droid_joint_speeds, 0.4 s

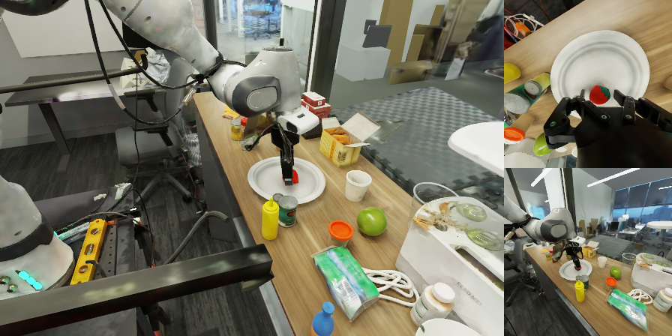R joints 8 25 -5 -112 -5 144 31, 651 27 25, 12 -6 -99, 41 91 -1, 67. Camera 361 -532 505, 25 77 -59, 95 -31 0

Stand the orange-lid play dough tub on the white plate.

[-0.14, -0.07, 0.00, 0.13, 0.07, -0.25, -0.24, 0.19]
